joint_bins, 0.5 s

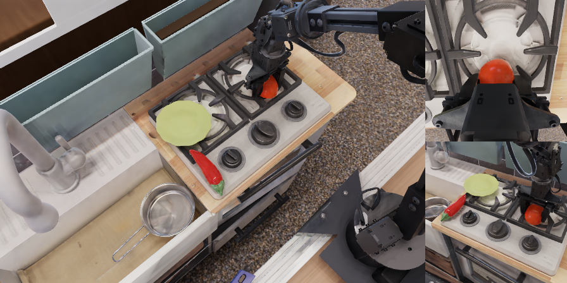R joints -13 18 20 1 50 -11, 309 -72 33, 0 0 -100, -7 -100 0, 41. Camera 84 252 550, 34 -29 -89, -65 -76 1

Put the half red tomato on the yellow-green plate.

132 118 127 127 139 133 144
